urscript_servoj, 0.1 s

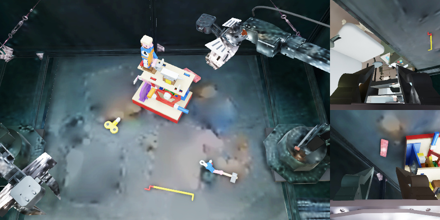R joints -46 -7 21 2 53 -11, 269 -192 186, 25 29 -92, -81 58 -4, 43. L joints -41 -35 40 0 46 -2, -193 243 240, -42 -47 -78, 77 -64 -2, 40. Camera -313 -21 961, 45 -1 -89, -1 -100 1
servoj([-0.8002, -0.1267, 0.3741, 0.0423, 0.9248, -0.1870]) # right
rq_move(58) # right
servoj([-0.7164, -0.6141, 0.7064, -0.0038, 0.7952, -0.0321]) # left
rq_move(72) # left

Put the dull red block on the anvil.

servoj([-0.9113, -0.1291, 0.3932, 0.0693, 0.9348, -0.2601]) # right
rq_move(57) # right
rq_move(74) # left
